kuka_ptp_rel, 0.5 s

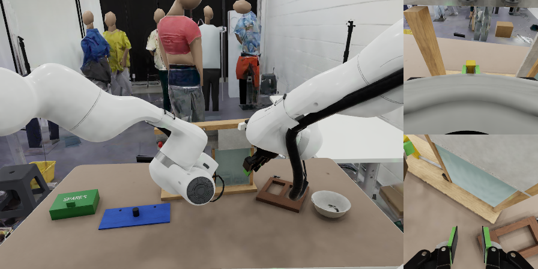R joints 12 -8 13 -143 32 164 -38, 525 -183 128, 43 33 -84, 60 -80 -1, 40. L joints -7 23 -41 -121 109 119 -133, 583 40 90, 91 15 -38, 17 -99 0, 16. Camera -268 -27 581, 93 1 -37, -1 -100 -4

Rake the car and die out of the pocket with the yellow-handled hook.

R: GRIP(39.7)
L: PTP_REL {A1 1.91, A2 -6.19, A3 0.59, A4 -6.86, A5 -3.06, A6 0.40, A7 -3.36}
L: GRIP(0.2)
